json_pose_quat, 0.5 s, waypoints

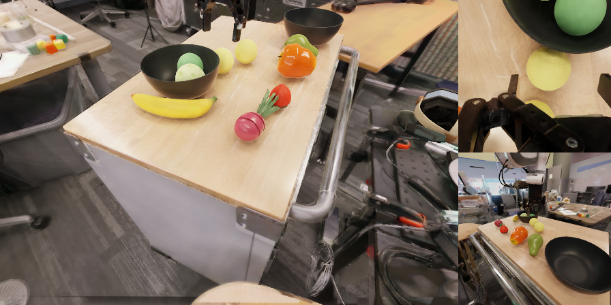R 625 -28 87, 6 16 -99, 97 -25 2, 83. Camera 389 460 294, 27 -60 -75, -92 -40 -1
{"arm": {"position": [0.625, -0.028, 0.087], "rotation": [0.045, -0.786, -0.612, -0.073], "gripper": 0.083}}

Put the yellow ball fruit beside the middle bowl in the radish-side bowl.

{"arm": {"position": [0.623, -0.023, 0.020], "rotation": [0.041, -0.766, -0.636, -0.090]}}
